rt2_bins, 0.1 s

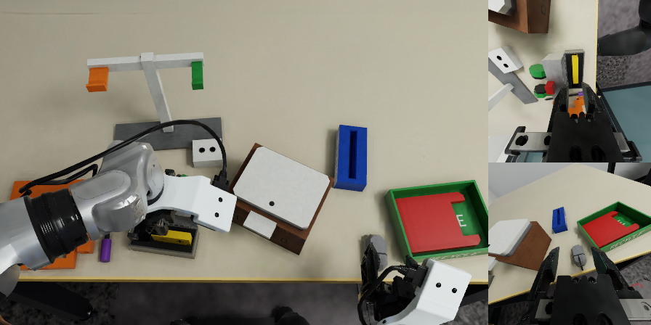R 232 -223 78, 92 -15 -37, -26 -93 -25, 57. L 282 106 95, -2 -3 -100, -99 15 1, 23. Camera 78 -9 677, 46 -1 -89, -1 -100 0

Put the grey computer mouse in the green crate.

0 127 128 120 120 136 136 76 128 128 128 128 128 128 183
